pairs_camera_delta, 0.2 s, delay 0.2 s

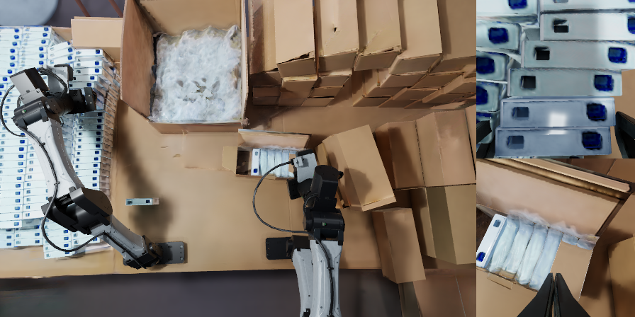R 170 30 934, -19 -50 85, 96 -28 5, 3. L -482 -185 956, -3 -36 93, 100 -8 0, 97. Camera 1101, 0 -12 -99

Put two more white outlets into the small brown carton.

R: rotation rx=-0.1 ry=+0.0 rz=+0.0 grip=+1 | L: position x=-1 y=-1 z=+0 rotation rx=+0.4 ry=-0.2 rz=+0.0 grip=+1
